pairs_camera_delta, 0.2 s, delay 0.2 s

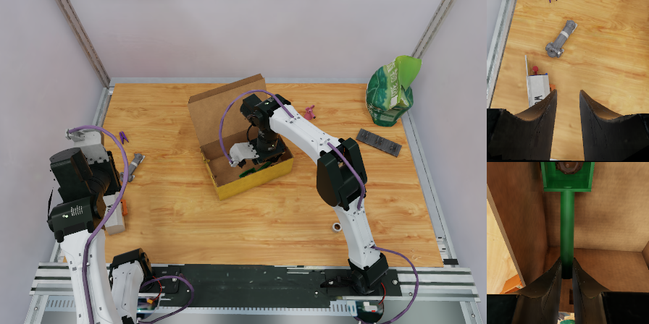R 96 -10 1024, -4 56 83, -44 -76 49, 13. L -337 33 824, -12 -41 90, 99 -15 7, 23. Camera 956, -1 -50 -87

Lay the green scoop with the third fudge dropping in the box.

R: position x=-3 y=+1 z=-1 rotation rx=+3.9 ry=+2.0 rz=+0.6 grip=-13 | L: position x=+0 y=+0 z=+0 grip=+1
